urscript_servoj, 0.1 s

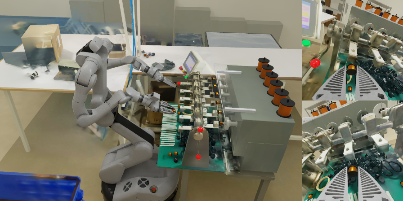R joints -105 -10 -23 -144 39 -44 -45, 508 -51 235, 88 14 -45, 0 -95 -31, 28. L joints 119 30 -23 -142 -68 42 22, 507 280 243, 88 -15 -45, 0 -95 31, 28. Camera 515 -1549 1341, -9 82 -56, 99 11 0
servoj([-1.8336, -0.1741, -0.3965, -2.5047, 0.6812, -0.7690, -0.7839]) # right
rq_move(196) # right
servoj([2.0779, 0.5157, -0.3991, -2.4804, -1.1869, 0.7366, 0.3811]) # left
rq_move(196) # left

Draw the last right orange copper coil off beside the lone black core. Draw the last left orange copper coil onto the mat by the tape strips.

servoj([-1.8348, -0.1751, -0.3991, -2.5061, 0.6820, -0.7675, -0.7792]) # right
rq_move(219) # right
servoj([2.0807, 0.5138, -0.3975, -2.4808, -1.1824, 0.7328, 0.3802]) # left
rq_move(219) # left
